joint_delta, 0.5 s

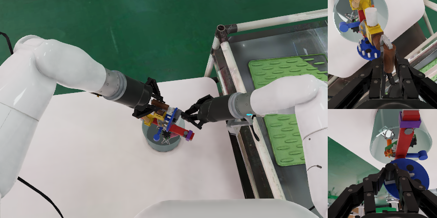R joints 100 -72 -70 21 103 69 18, 569 -75 217, 22 51 -83, -91 41 1, 14. L joints -112 79 75 -34 -96 -75 8, 570 14 298, 21 -43 -88, 84 -38 39, 18. Camera 235 -3 1037, 40 1 -92, 2 -100 0

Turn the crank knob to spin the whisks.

R477494504490501481485486 L500500500500500500500482
